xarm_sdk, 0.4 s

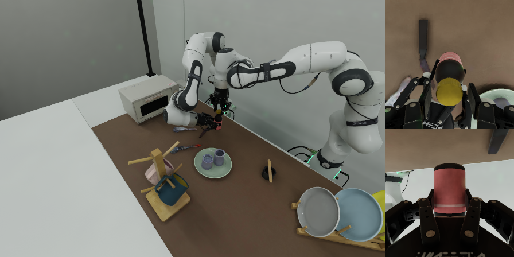R 330 -148 105, -86 33 -40, -36 -93 0, 50. L 333 -148 185, -1 0 -100, 0 100 0, 50. Camera 993 370 787, -49 -56 -66, -75 66 0
right.set_servo_cartesian([330.5, -148.2, 104.6, 179.6, 66.6, -21.7])
right.set_gripper_position(482)
left.set_servo_cartesian([333.3, -148.1, 184.5, 179.9, -0.5, -179.8])
left.set_gripper_position(484)

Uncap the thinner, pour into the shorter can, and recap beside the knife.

right.set_servo_cartesian([330.6, -148.3, 104.6, 179.6, 66.6, -21.8])
right.set_gripper_position(95)
left.set_servo_cartesian([331.5, -149.0, 184.7, 180.1, -1.1, -179.7])
